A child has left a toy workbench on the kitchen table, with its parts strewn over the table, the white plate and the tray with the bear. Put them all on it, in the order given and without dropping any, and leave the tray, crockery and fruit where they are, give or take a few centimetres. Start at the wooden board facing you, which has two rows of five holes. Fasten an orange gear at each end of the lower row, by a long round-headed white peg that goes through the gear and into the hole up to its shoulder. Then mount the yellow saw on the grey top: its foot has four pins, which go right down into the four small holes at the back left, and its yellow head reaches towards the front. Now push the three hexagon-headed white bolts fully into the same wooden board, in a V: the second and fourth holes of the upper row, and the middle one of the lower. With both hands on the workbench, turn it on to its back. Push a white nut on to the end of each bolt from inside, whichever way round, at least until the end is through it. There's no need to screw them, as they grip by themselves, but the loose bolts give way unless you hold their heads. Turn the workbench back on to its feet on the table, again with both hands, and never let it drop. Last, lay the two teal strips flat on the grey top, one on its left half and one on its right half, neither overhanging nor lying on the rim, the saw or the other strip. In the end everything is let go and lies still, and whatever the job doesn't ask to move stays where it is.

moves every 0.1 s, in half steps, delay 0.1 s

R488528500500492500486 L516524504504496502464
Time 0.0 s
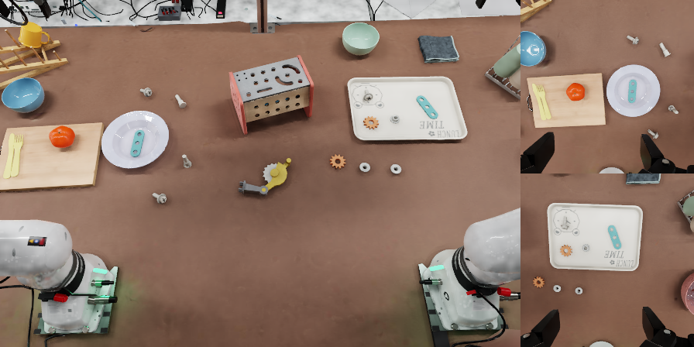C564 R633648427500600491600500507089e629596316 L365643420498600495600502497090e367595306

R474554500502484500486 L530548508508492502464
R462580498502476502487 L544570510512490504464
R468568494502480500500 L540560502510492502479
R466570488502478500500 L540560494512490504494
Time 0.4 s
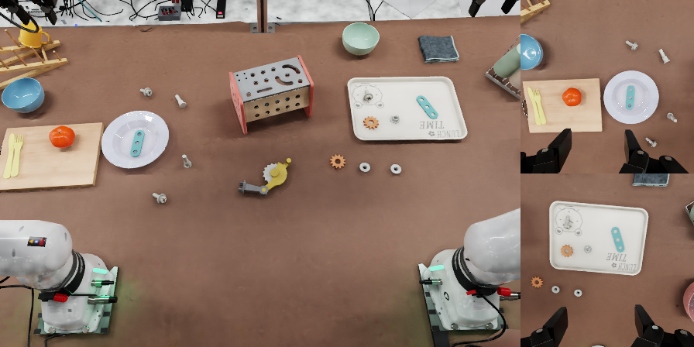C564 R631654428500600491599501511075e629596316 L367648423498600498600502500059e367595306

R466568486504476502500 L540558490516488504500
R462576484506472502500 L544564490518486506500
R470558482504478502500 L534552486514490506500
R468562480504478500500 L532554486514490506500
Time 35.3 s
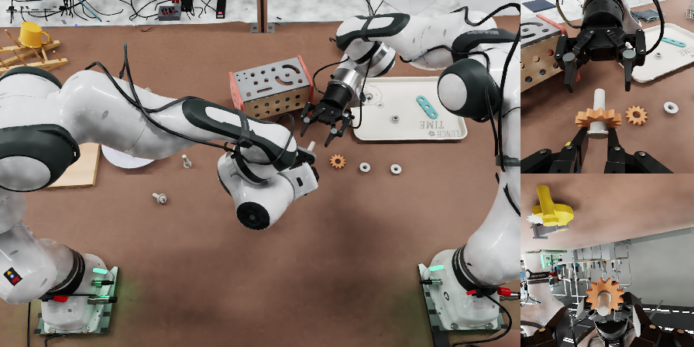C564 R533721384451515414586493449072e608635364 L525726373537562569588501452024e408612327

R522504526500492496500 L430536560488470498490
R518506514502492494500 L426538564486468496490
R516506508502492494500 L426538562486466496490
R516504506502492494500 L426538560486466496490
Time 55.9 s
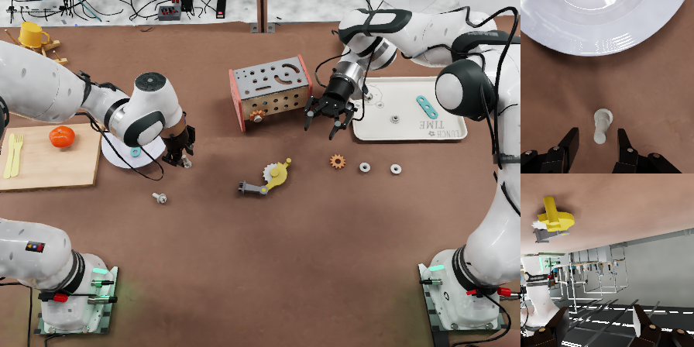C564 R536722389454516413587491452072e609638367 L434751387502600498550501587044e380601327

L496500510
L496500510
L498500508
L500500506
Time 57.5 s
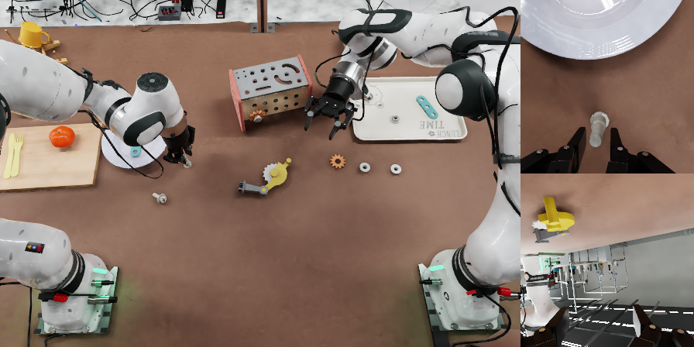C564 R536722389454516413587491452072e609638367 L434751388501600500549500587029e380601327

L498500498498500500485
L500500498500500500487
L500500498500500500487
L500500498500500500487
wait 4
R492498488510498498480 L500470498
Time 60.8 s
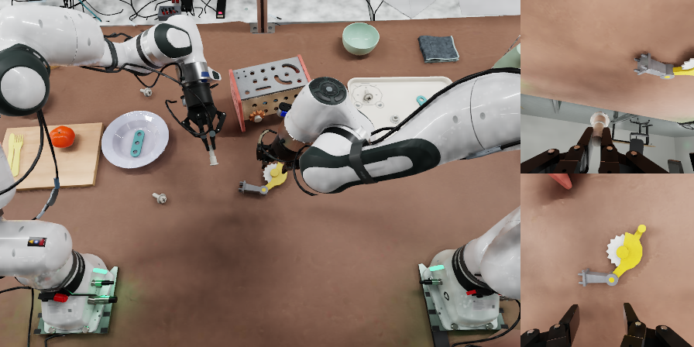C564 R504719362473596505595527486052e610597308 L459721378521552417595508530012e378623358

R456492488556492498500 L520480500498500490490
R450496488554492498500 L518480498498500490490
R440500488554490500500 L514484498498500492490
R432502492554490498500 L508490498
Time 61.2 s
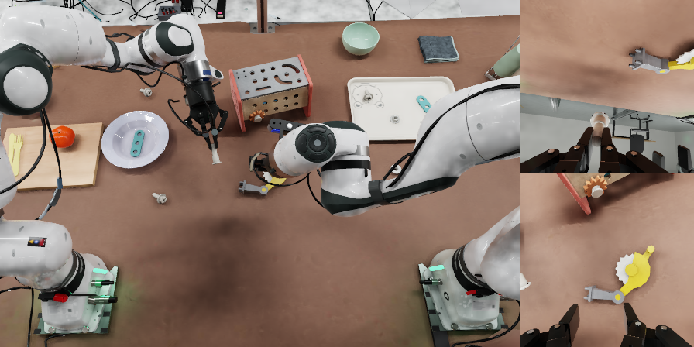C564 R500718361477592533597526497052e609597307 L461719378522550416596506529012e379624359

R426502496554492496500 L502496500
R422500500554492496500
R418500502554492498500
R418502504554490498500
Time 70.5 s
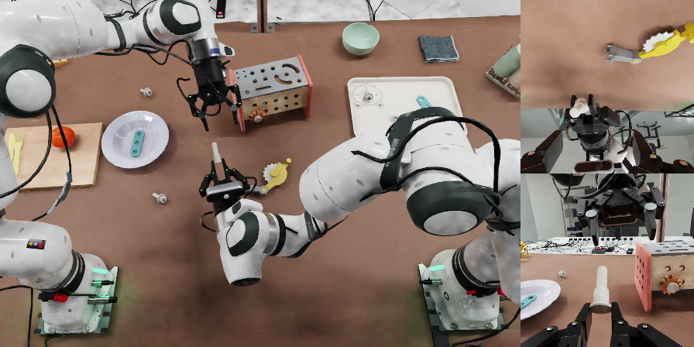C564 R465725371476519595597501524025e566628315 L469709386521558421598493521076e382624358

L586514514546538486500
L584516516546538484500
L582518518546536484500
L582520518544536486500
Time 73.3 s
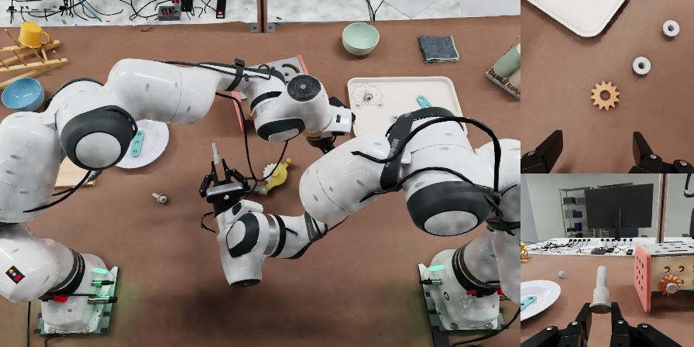C564 R465725370476518595597501524025e566628315 L545738384529595509554492416076e419634343

R498504506 L538538512516510498500
R498502506 L538534514514510498500
R498502504 L536532516514508498500
R496502502 L536532516514508498500
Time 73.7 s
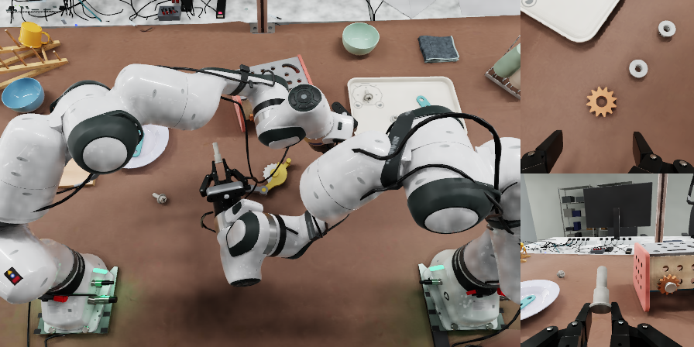C564 R466725371477519595597501523025e566628315 L547741384531594513550495414076e421636343

R494502498 L536532516514508498500
R494502498 L532530514512506500500
R494500498 L528526512510504500500
L526522514510504500500
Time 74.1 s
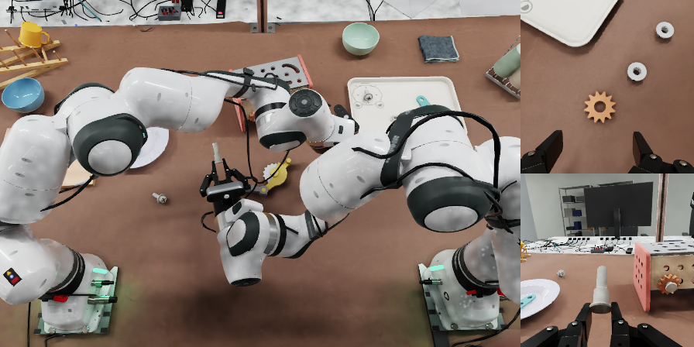C564 R465726371477519595597501524025e566628316 L549743384532594514548497412076e422638343

L524518514508504500500
L522518514508502502500
L520520514508502502500
L520518512506502502500
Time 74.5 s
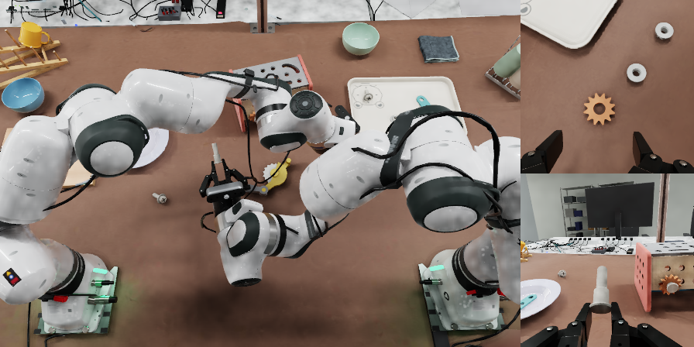C564 R465726371476519595597501524025e566628316 L550743384533593515547498412076e423638343

L516510510
L510500510
L504492510
L498488506
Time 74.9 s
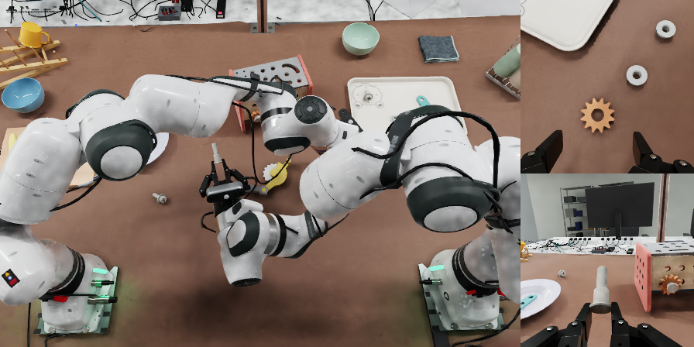C564 R465726371476519595597501524025e566628316 L552747385532593517546500411076e425642343

L496490502
L494494498
L494498494
L494498494
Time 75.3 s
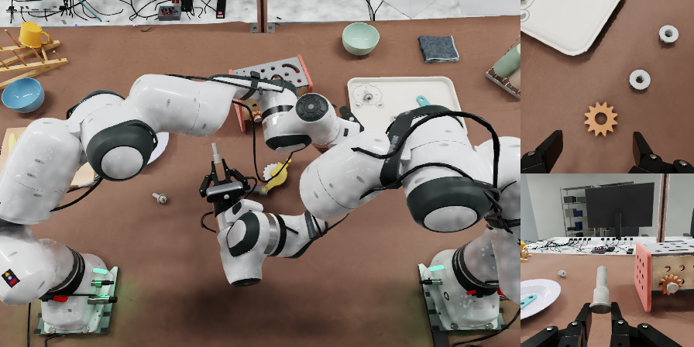C564 R465725371476519595597501524025e566628316 L553745386532593517547500412076e426643343

L494498494
L494498494
L494498496
L494498496
L494498496
L494498496
L494498496
L494500498
L496500500
hold
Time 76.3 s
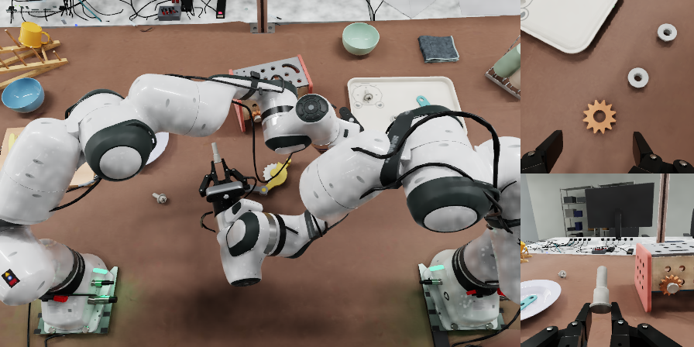C564 R465725371476519595597501524025e566628316 L552745385532593517547501412076e425642342

hold
hold
hold
hold
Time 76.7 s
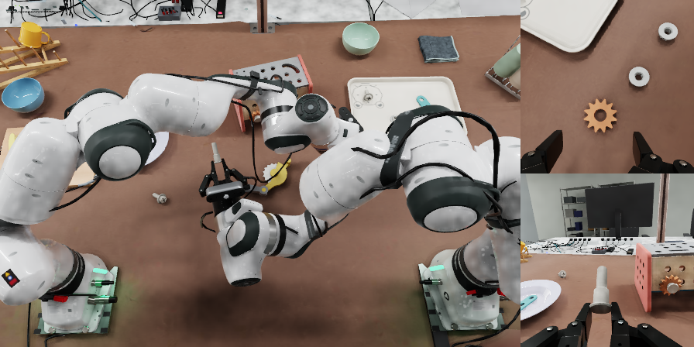C564 R465725371476519595597501524025e566628316 L552745386532593517547501412076e425642342

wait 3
L514524506
L522544512
L524546512
L532556518
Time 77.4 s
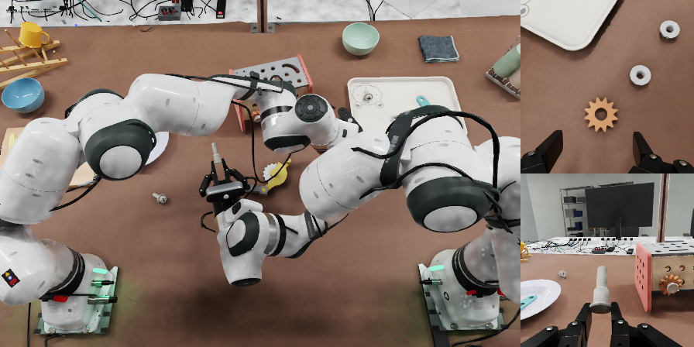C564 R465725371476519595597501524025e566628316 L551746386531593517547500412076e425642343

L540554522
L542548522
L542544520504502496500
L540540518504502496500
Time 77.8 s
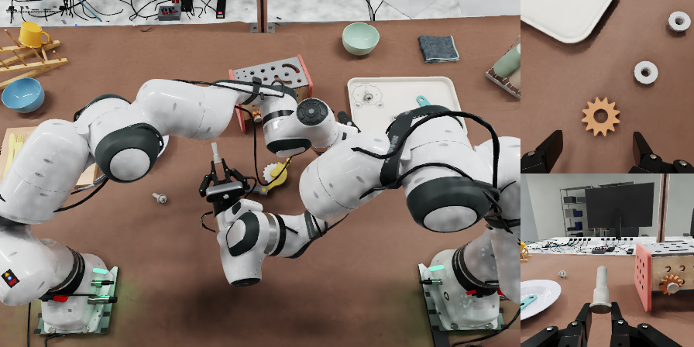C564 R465725371476519595597501524025e566628316 L552753387531594516548499412076e427647344

L538534518506502496500
L534526516506504496500
L532524516506504496500
L530524516504504496500
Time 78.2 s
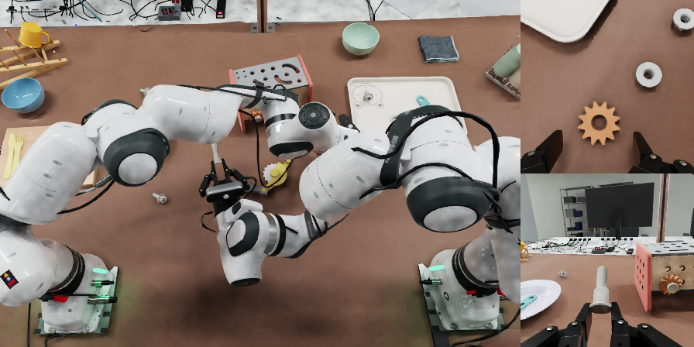C564 R465725371476519595597501524025e566628316 L554757387531594516548499412076e429651344

L530526516
L530528516504504498500
L530524514504504498500
L528520512504504498500
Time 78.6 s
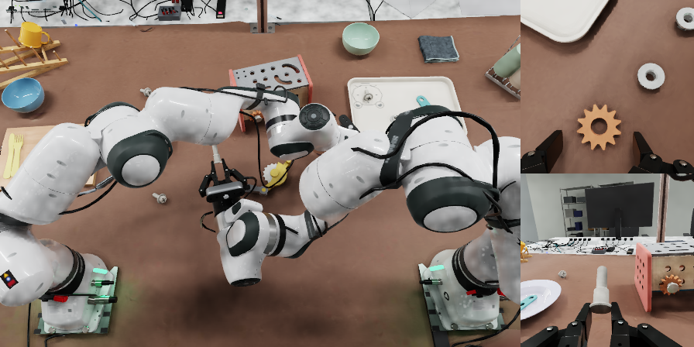C564 R465725371476519595597501524025e566628316 L555759388531594516548499412076e430653344

L526516512504504498500
L522512512
L520512512
L520512510
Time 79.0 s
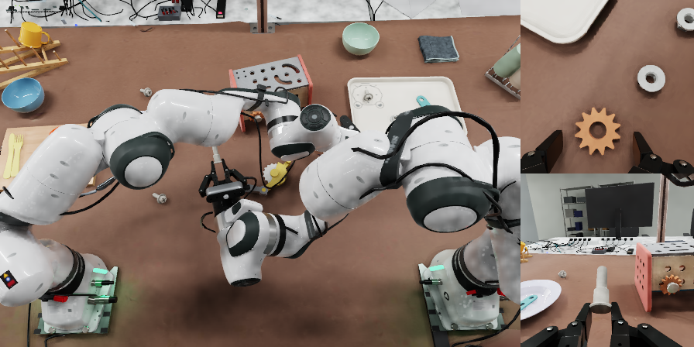C564 R465725371476519595597501524025e566628316 L556760388532593516548499412076e430655344

L520510510
L518502510
L514494512
L508488512
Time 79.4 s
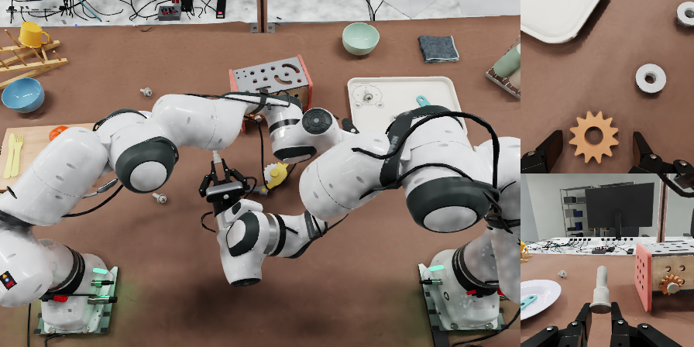C564 R465725371476519595597501524025e566628316 L558763388532593517546500411076e432658343

L502488508
L498492502
L496496498
L494500494
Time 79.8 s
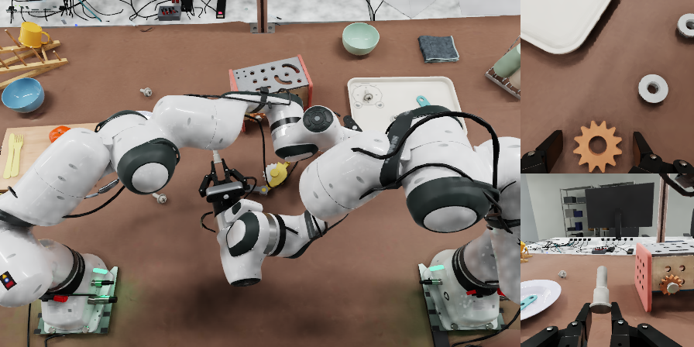C564 R465725371476519595597501524025e566628316 L559761390533593518547501412076e432659343

L494500494
L496498494
L496498494
L496498494
L496498494
L496498494
L496498496
L496498496
L496498496
L496498496
L496498498
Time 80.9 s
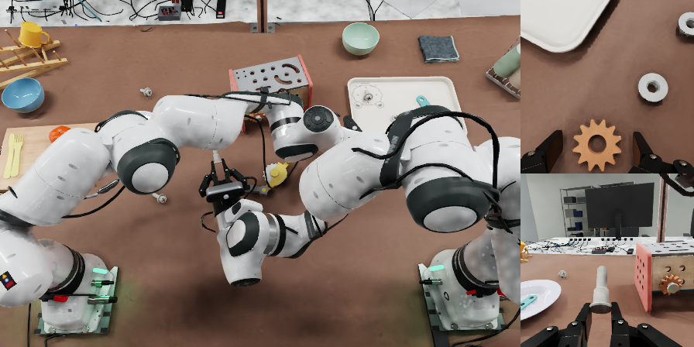C564 R465725371476519595597501524025e566628316 L559761390533593518547500412076e432659343

hold
hold
hold
hold
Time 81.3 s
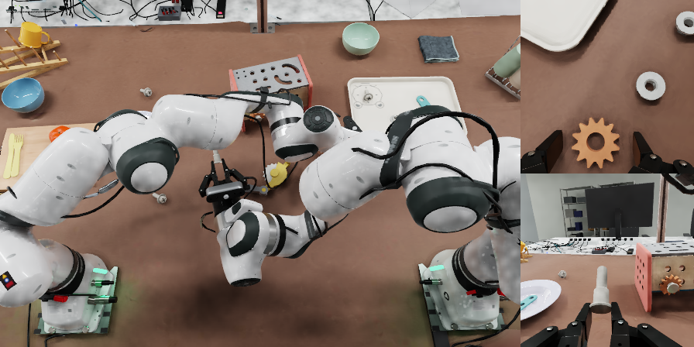C564 R465725371476519595597501524025e566628316 L558761389532593517547500412076e432659343

hold
L498502502500500500460
L500500502500500500460
L502500500500500500460
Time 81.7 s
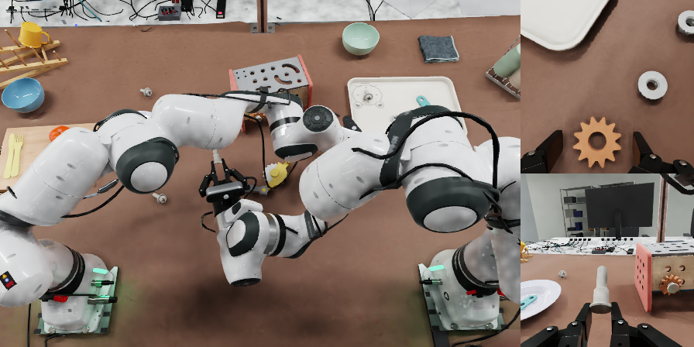C564 R465725371476519595597501524025e566628316 L558761389532593517547500412075e432659343

L502500500500500500460
L502500498500500500460
L502502498500500500460
L502502498500500500460
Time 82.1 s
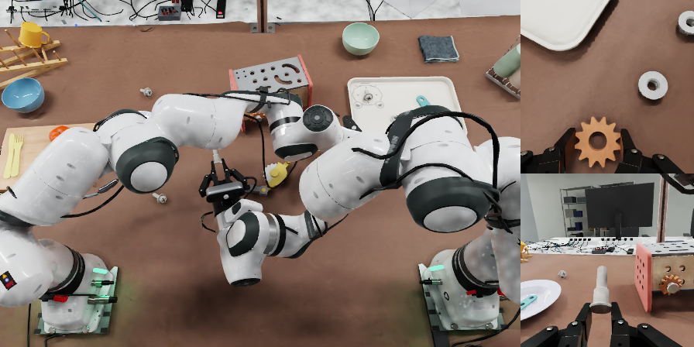C564 R465725371476519595597501524025e566628316 L558761390532593517547500412050e432658343

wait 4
L498456500
L494412500498498500490
L468380500492490504490
L440362500484482508490
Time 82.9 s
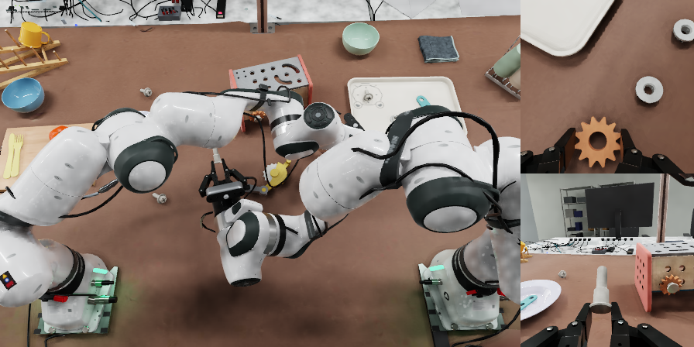C564 R465725371476519595597501524025e566628316 L559756390532593517548499412050e431655343

L408368500478476512490
L388382499472470512490
L376404499470466514490
L370422497468462514490
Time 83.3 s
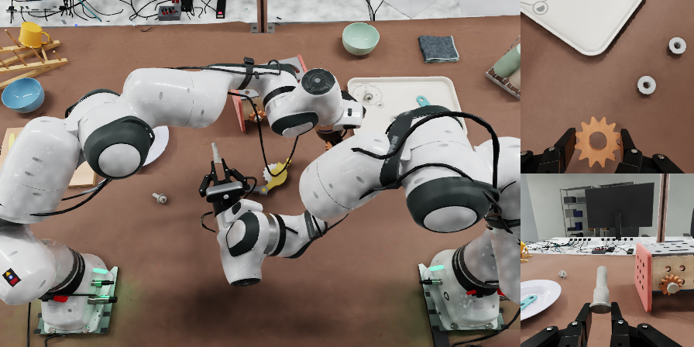C564 R465725371476519595597501524025e566628316 L551738390527596511555494417050e425642343

L380438495470462514490
L390446495472464512490
L412456496476468510490
L416460496478468508490
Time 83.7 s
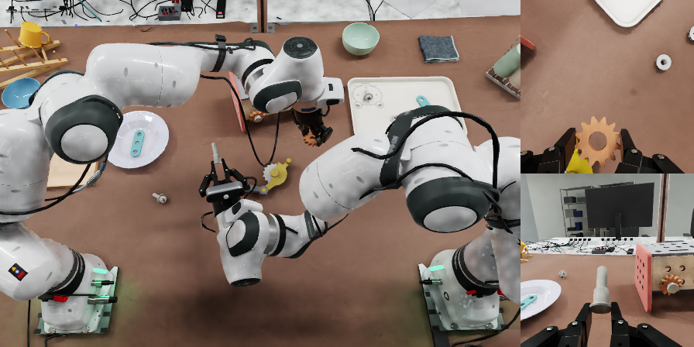C564 R465725371476519595597501524025e566628316 L532726390518598497570485431050e414629344

L416460498478468508490
L424462500480470508490
L420460502480468510490
L416458504478468510490
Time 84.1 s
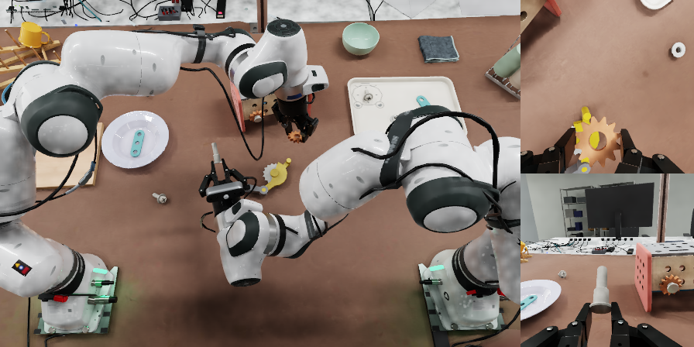C564 R465725371476519595597501524025e566628316 L520721389514598487579481442050e407623344

L426462502480470508490
L422462504480468508490
L418462504478466510490
L428468504482470508490
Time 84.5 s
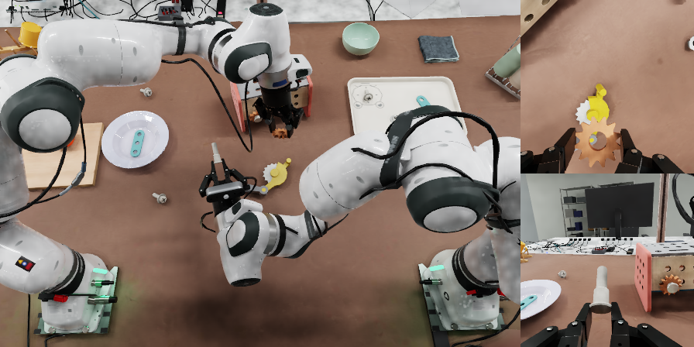C564 R465725371476519595597501524025e566628316 L508716389512597477587479456050e401619344

L424466506480470510490
L420466506480468510490
L430470506482470510490
L424472508482468510490
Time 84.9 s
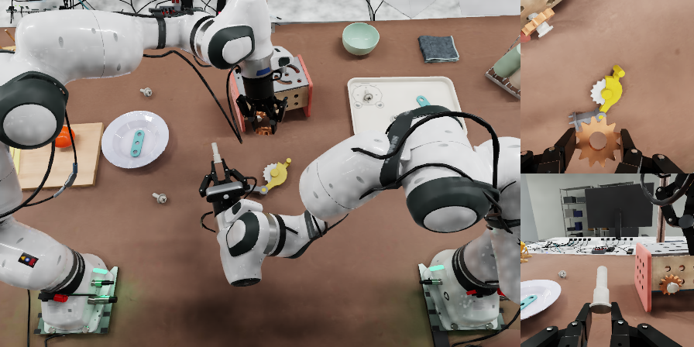C564 R465725371476519595597501524025e566628316 L498713388510594467592479468050e397615343

L420472508480466512490
L430476508482470510490
L424478510482468510490
L418478510480466512490
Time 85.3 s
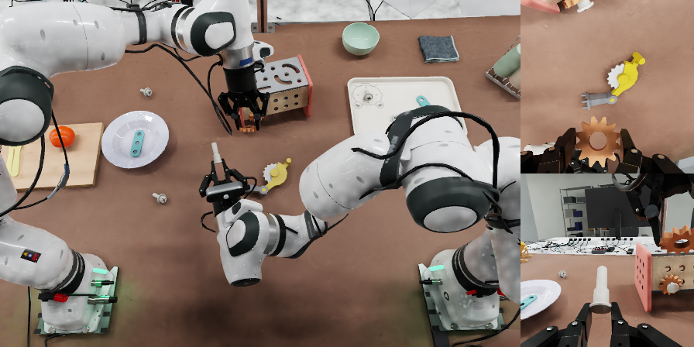C564 R465725371476519595597501524025e566628316 L486709388511589457597481484050e391613342

L428482510482470510490
L422490512482468512490
L418496512480466512490
L430500510484470512490
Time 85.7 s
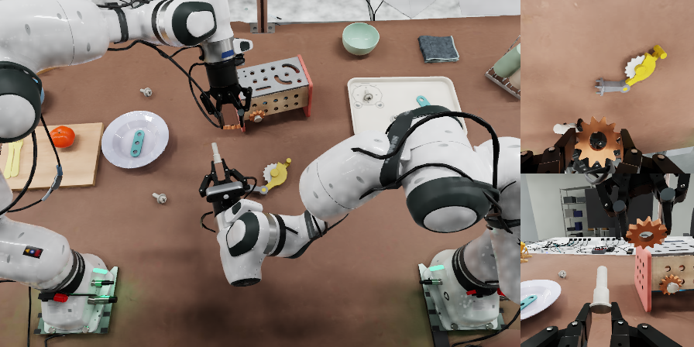C564 R465725371476519595597501524025e566628316 L476707388512585449599484497050e387611342

L436512508484472512490
L446518506488474510490
L454522504488476510490
L458520504490480508490
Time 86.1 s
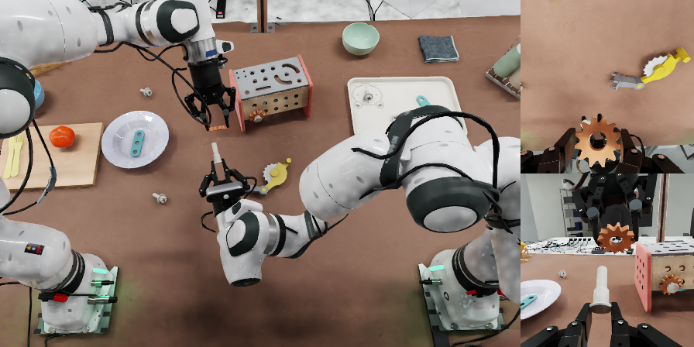C564 R465725371476519595597501524025e566628316 L465709388515579441599489511050e383610342

L472510506496484506490
L484508504500488506490
L494508502502490504490
L498510500502492504490
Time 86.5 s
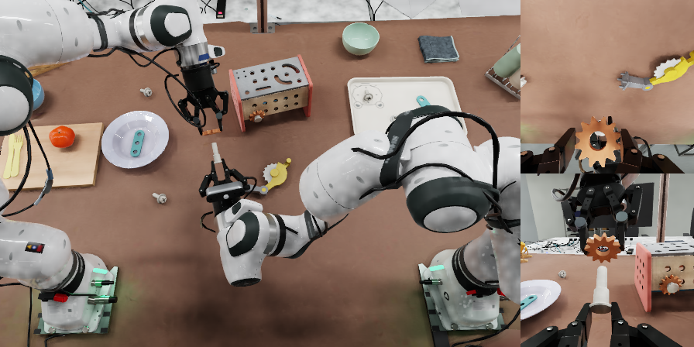C564 R465725371476519595597501524025e566628316 L460712386516577438598492516050e382610343

L500514500504492504490
L502516504504492504490
L504516504506492504490
L504514506506492502490
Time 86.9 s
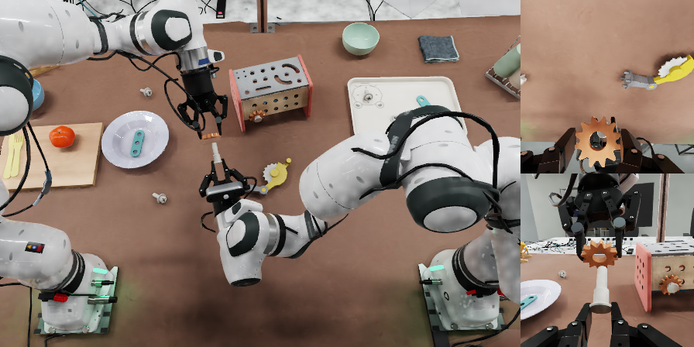C564 R465725371476519595597501524025e566628316 L460714384516576437598493516050e382610343

L506510508506492502490
L506504510506492502490
L504500512506492502490
L504498514506492502490
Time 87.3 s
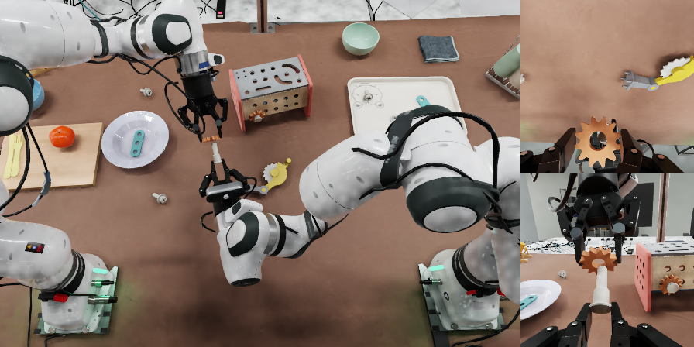C564 R465725371476519595597501524025e566628316 L460716383516576437598493517050e382610343

L504498516508492502490
L504500516508494502490
L502500512506494502490
L500500508
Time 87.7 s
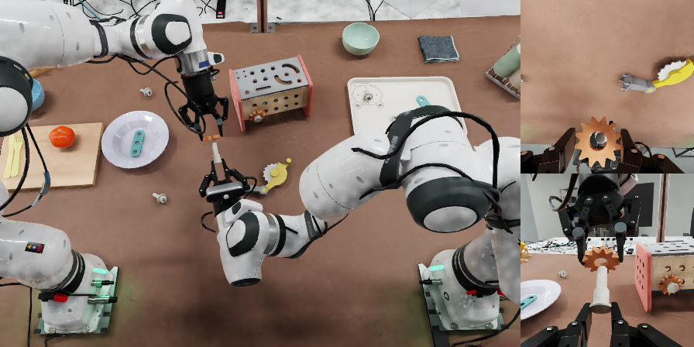C564 R465725371476519595597501524025e566628316 L461716384517577438598493519050e382610342

L498500504
hold
hold
hold
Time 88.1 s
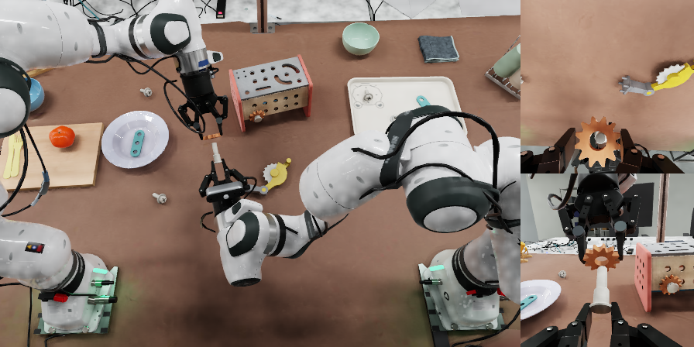C564 R465725371476519595597501524025e566628316 L460715385518578440598493520050e382609341

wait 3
L506504492498504502490
L508508486498508504490
L508508486498508504490
L504508492498506504490
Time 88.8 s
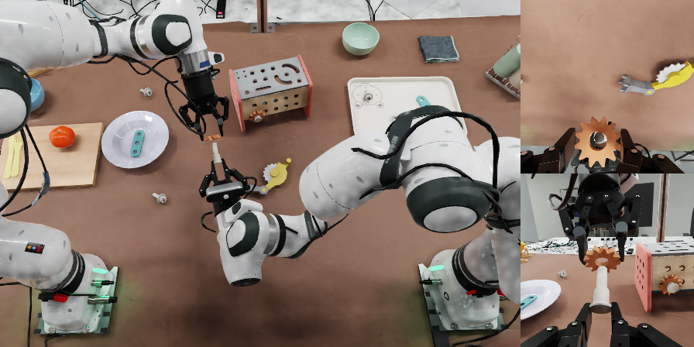C564 R465725371476519595597501524025e566628316 L461715384517578440598494519050e382609341

L498510492
L496514490
L496518486
L498518484
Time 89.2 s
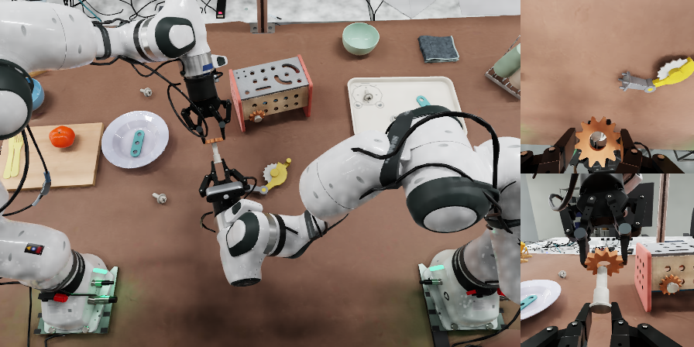C564 R465725371476519595597501524025e566628316 L462716382516578439598494518050e383609341

L500516486
L502514484
L502512486
L502510486
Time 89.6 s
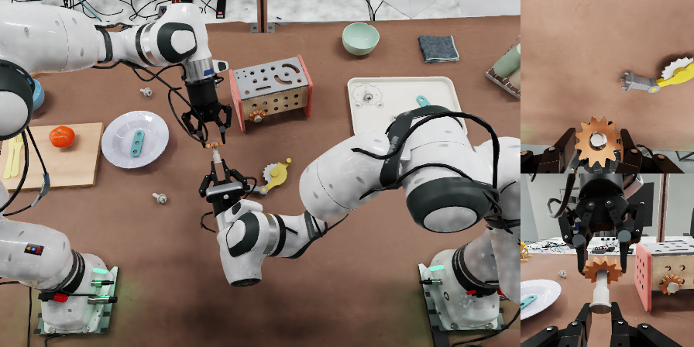C564 R465725371476519595597501524025e566628316 L462718380515577438598495518050e384609341

L502506490
L502502494
L502500496
hold
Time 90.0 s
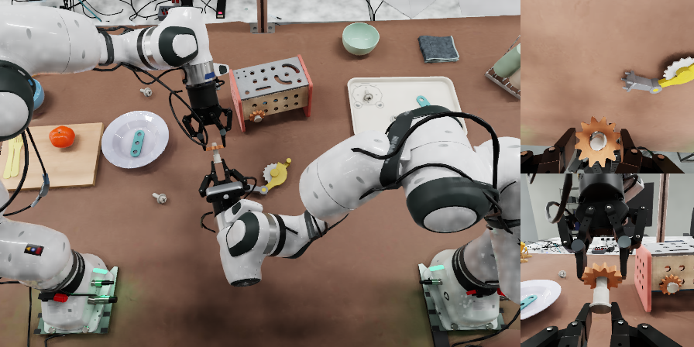C564 R465725371476519595597501524025e566628316 L462720379514577438598496517050e384609341

hold
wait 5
L496498502
L496500502
L496500502
